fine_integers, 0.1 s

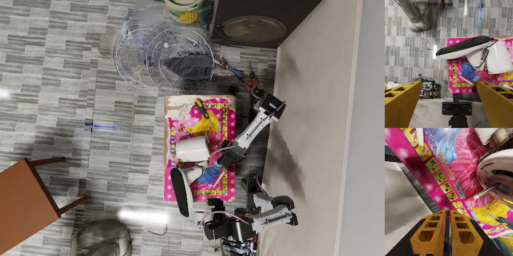R 164 3 89, 2 4 -100, 88 -48 0, 6. L 273 287 310, 44 1 -90, 1 -100 -1, 94. Camera 357 -47 1529, 0 -4 -100, -100 -4 0
16420,298,8926,-26832,-15953,-613,612,27337,28671,30972,-30464,-53,-7149,9379

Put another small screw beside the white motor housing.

16068,1373,5744,-27541,-15211,-94,244,27339,28673,30957,-30442,-53,-7159,9366
